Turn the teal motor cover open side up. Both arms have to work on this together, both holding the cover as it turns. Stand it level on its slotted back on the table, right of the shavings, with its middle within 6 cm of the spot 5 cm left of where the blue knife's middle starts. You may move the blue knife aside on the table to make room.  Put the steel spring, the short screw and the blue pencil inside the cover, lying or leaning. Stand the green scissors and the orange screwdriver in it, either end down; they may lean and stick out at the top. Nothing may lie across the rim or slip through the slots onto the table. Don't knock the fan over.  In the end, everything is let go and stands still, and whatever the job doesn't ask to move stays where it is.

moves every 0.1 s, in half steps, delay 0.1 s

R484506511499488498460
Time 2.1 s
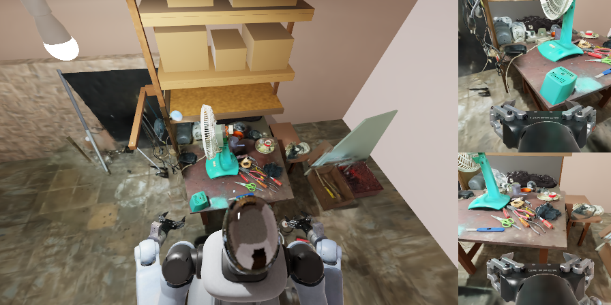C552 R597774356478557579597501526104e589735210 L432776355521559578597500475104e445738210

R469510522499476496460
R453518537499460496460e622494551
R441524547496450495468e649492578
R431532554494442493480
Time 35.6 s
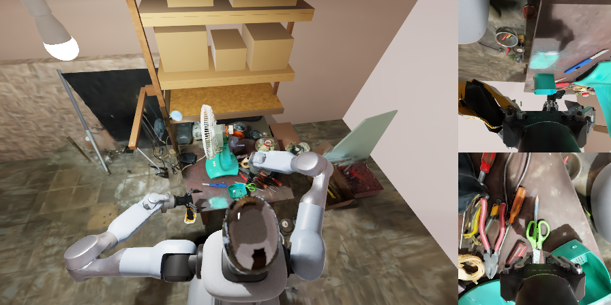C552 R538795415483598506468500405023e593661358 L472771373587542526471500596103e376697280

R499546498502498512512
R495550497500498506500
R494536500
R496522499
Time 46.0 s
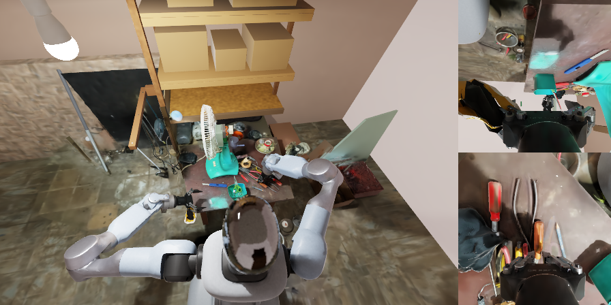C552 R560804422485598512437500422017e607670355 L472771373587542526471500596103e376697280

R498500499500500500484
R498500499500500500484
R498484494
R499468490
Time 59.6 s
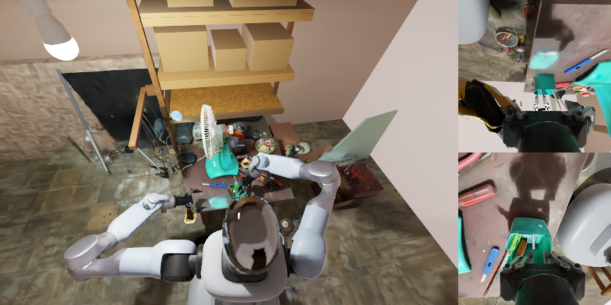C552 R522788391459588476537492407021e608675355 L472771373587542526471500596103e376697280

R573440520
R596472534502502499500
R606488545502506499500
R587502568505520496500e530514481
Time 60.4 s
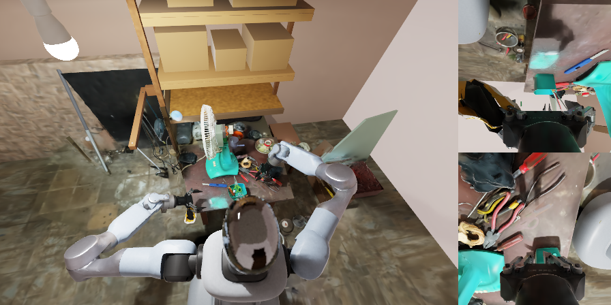C552 R551778415460591494512498401021e619671347 L472771373587542526471500596103e376697280

R512516624514552492500
R514518623514552492500
R512516624514550492500
R513518619514550492500
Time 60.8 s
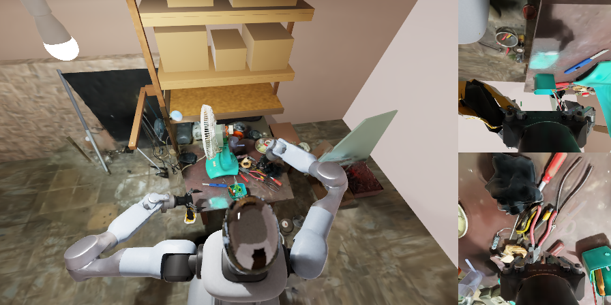C552 R554782441468593518474509404021e613676353 L472771373587542526471500596103e376697280

R514520621514550492500
R505534599509538495500
R500544584507528496500
R502548556503516497500
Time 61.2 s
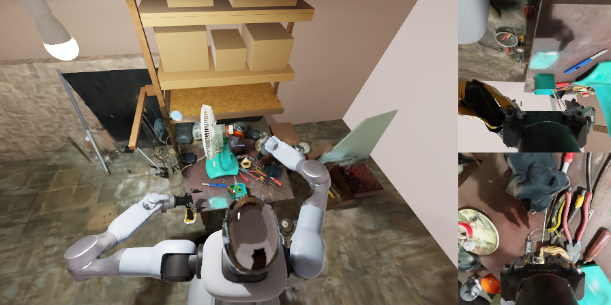C552 R556788462481592533447519417021e602684359 L472771373587542526471500596103e376697280

R495542533502506499500
R501520516
R502506506
R499496504
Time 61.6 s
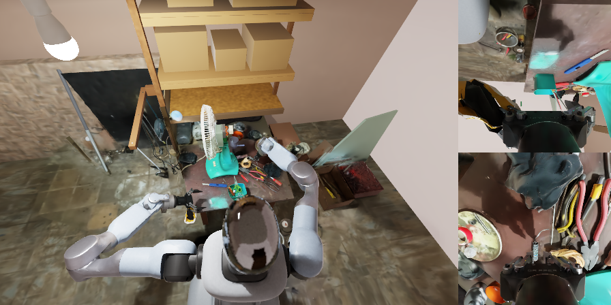C552 R555795468484592535443521420021e594691362 L472771373587542526471500596103e376697280

R497498503
R496498501
R496498501
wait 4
R497508505501502502500
R495516510503504503500
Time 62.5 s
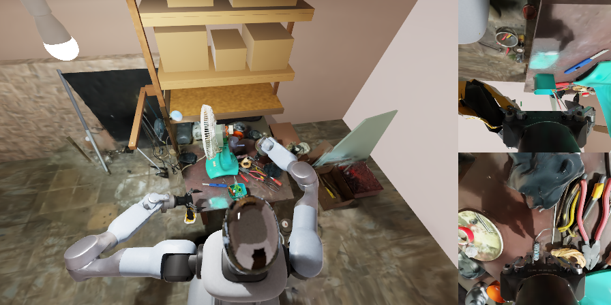C552 R555795469484592536443521420021e593692362 L472771373587542526471500596103e376697280

R493524512504504505500
R493528512502504506500
R497522511
R498518509
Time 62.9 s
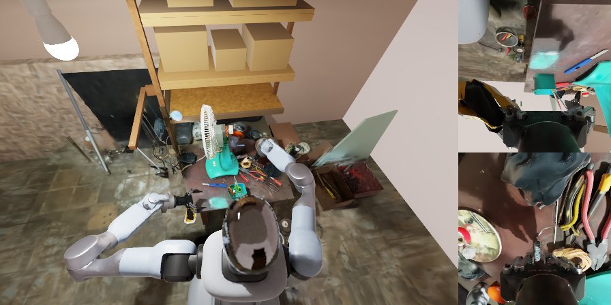C552 R554799471482591538441520422021e591696363 L472771373587542526471500596103e376697280

R500512508
R502514506
R501514504
R501516504
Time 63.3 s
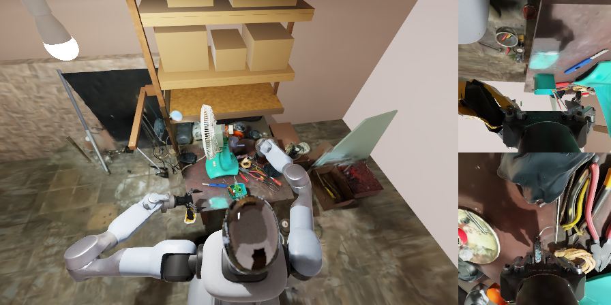C552 R553802472481591538440520422021e588698363 L472771373587542526471500596103e376697280

R501514504
R505512503
R505506503
R504504501
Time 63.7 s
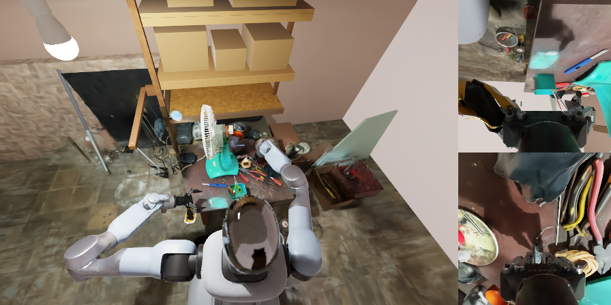C552 R553804473481591538440520422021e585701363 L472771373587542526471500596103e376697280

hold
R503502497
R501502498
hold
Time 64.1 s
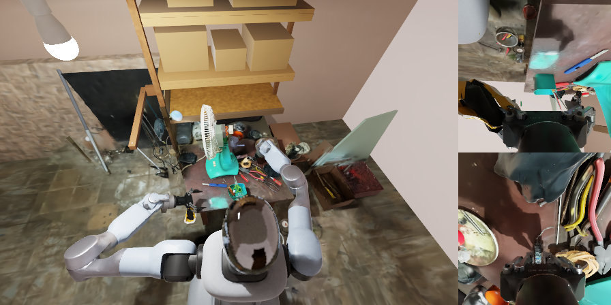C552 R553804473481591538440520422021e585701363 L472771373587542526471500596103e376697280

R504502499
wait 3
R502502499500502500480
R502502499500500500480
R498500501500500500487
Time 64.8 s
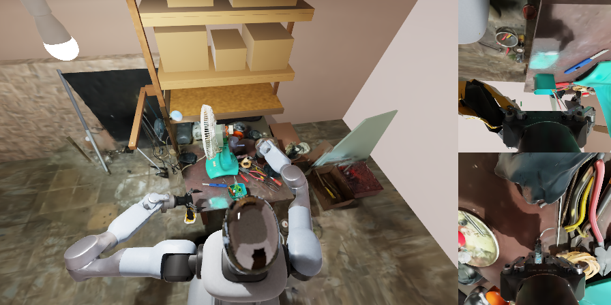C552 R553804473482591538440520423014e585701363 L472771373587542526471500596103e376697280

R498500501500500500487
R498500501500500500487
R498482501
R498464501
R498434499
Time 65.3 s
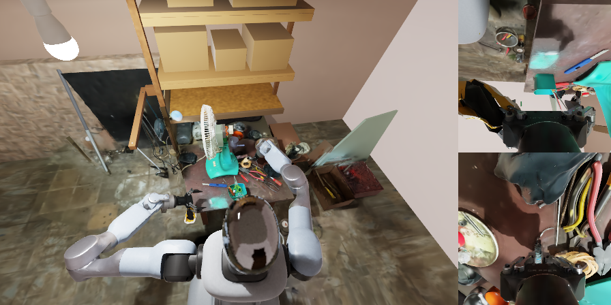C552 R553803473482591537440520422014e586699363 L472771373587542526471500596103e376697280

R496420493501496502490
R483426465500488508490
R477442438499482511490
R474462406498474513490
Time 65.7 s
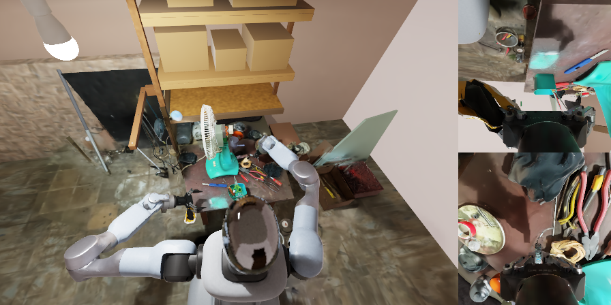C552 R553791470480591537442519421014e595690362 L472771373587542526471500596103e376697280

R463470390498468515490
R466476381497468518490
R466476381497468518490
R471476381496468516490e565472451
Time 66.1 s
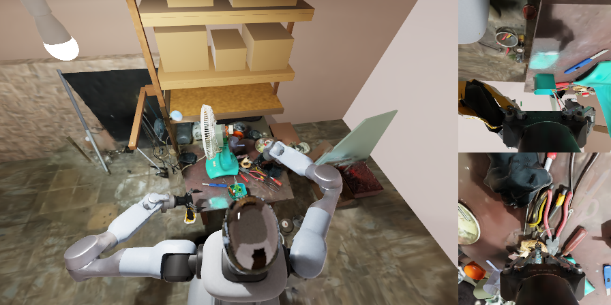C552 R549785447462588529459512410014e615682352 L472771373587542526471500596103e376697280

R470476380496468516490
R472476381496470516490
R473476383496470516490
R469476384496468516490
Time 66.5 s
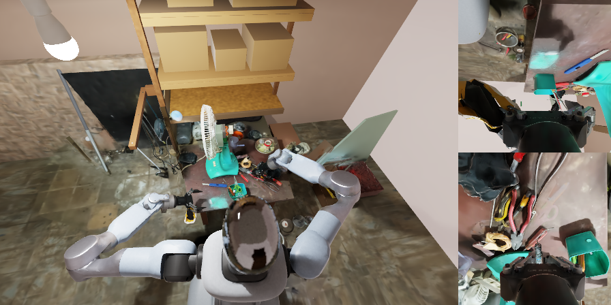C552 R544780423447583516478505403014e627679342 L472771373587542526471500596103e376697280

R470476388496470516490
R453482406497470518490e522514477
R435484422497470518490e504522499
R410488445496470516490
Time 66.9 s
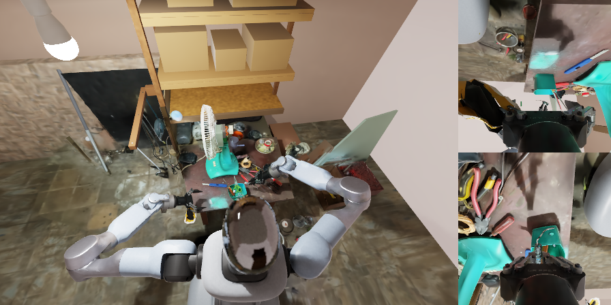C552 R536777402436577501500501400014e633679336 L472771373587542526471500596103e376697280

R395492465498470515490
R409494482500476513490
R436496490498484509490
R468496499500494506490
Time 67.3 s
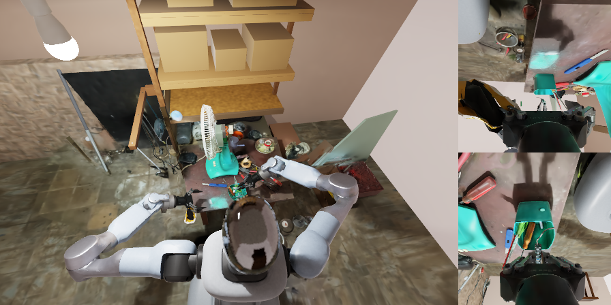C552 R518776394430570487519500402014e626683343 L472771373587542526471500596103e376697280

R489494503
R500496506
R497494505
R497494505
R497494505
R499496502
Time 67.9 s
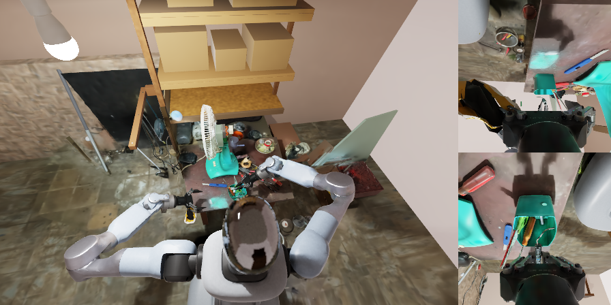C552 R516776394429569486520500402014e624684345 L472771373587542526471500596103e376697280

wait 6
R501516502
R501532502
R504556501
R506570500
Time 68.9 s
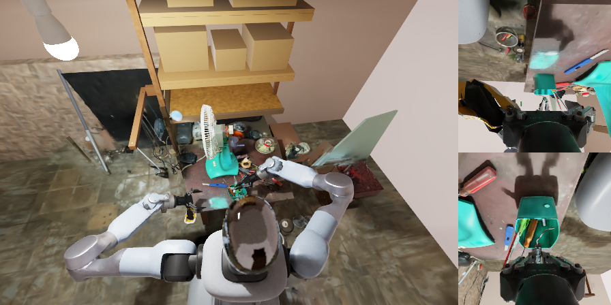C552 R515779395428568486520501402014e624686346 L472771373587542526471500596103e376697280

R506568500
R506558500499498496490
R504542501
R504530501
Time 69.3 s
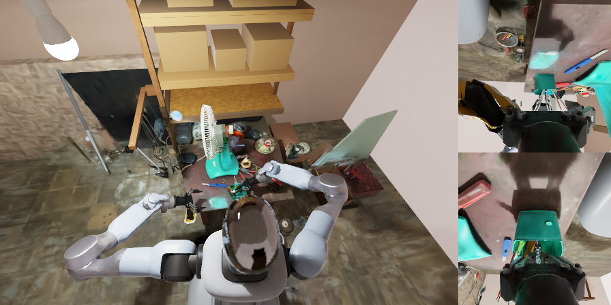C552 R516790395429569486521501402014e621691348 L472771373587542526471500596103e376697280

R504518499
R502510499
R501506498
R501506498
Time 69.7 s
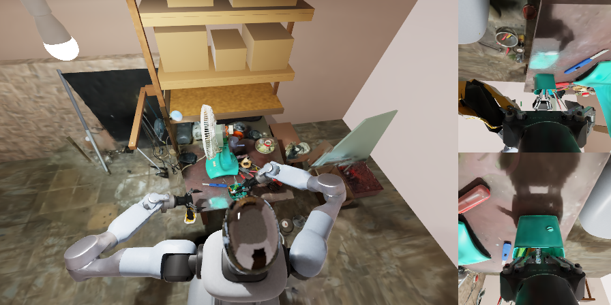C552 R516793396429569486521501402014e620692348 L472771373587542526471500596103e376697280

R501506498
R501506498
R501504498
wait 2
R499502498500500500514
R500502500500500500507
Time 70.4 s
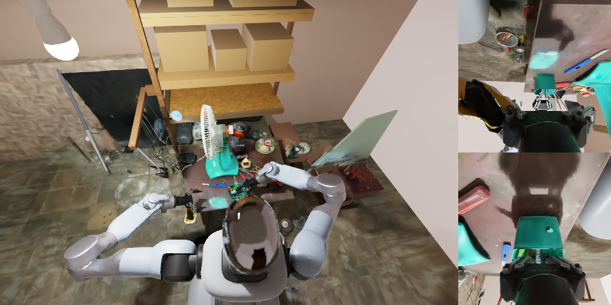C552 R516793395429569485521501402014e620692348 L472771373587542526471500596103e376697280

R500500500500500500505
hold
hold
hold
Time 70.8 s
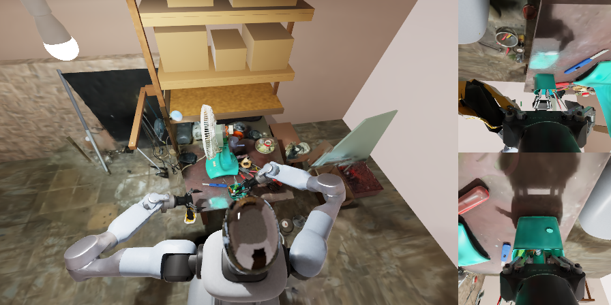C552 R516793395429569485521501402021e620692348 L472771373587542526471500596103e376697280

R508474500
R514448498
R535420500
R547406496
R574416496
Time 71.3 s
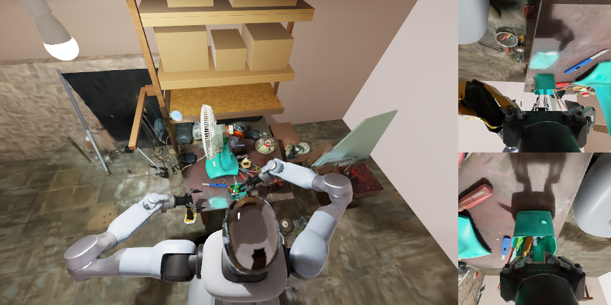C552 R522783394430570485521500402021e625687344 L472771373587542526471500596103e376697280

R591432491
R608450491e560492430
R611456487e555498431
R588464492
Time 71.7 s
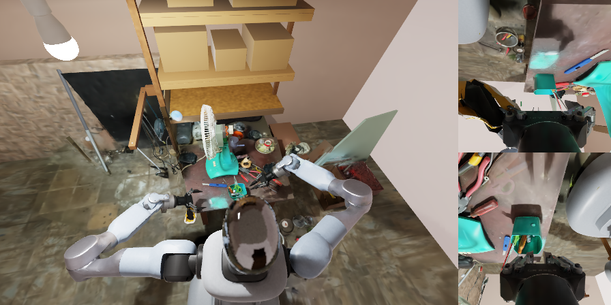C552 R542770392430570485521500402021e636682332 L472771373587542526471500596103e376697280

R566472497
R534484500
R512494505
hold
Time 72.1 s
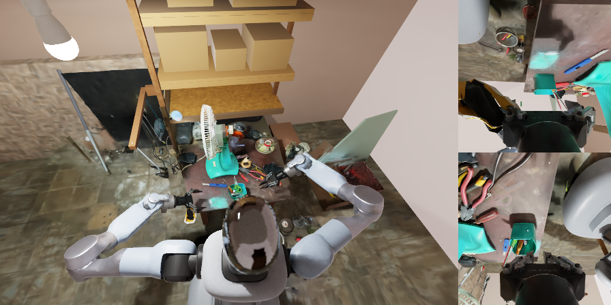C552 R553766391429569485521500402021e641681325 L472771373587542526471500596103e376697280

hold
hold
hold
hold
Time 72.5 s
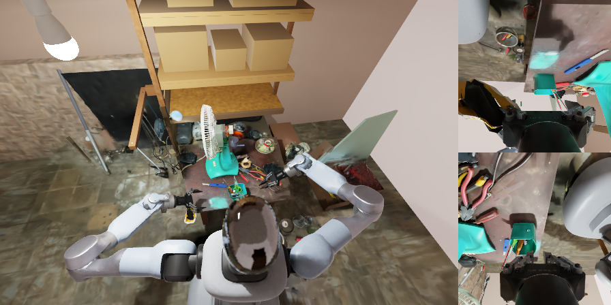C552 R553766391429569485521500402021e641681325 L472771373587542526471500596103e376697280

hold
hold
hold
hold
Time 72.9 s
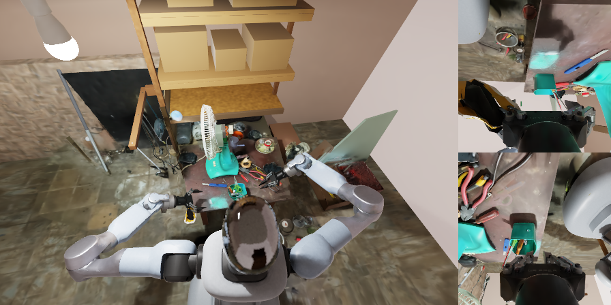C552 R553766391429569485521501402021e641681325 L472771373587542526471500596103e376697280

hold
hold
hold
hold
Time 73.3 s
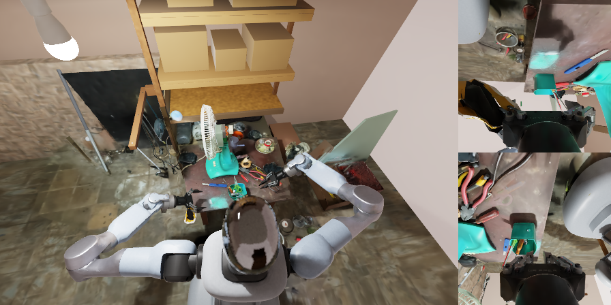C552 R553765391429569485521501402021e641681325 L472771373587542526471500596103e376697280

done
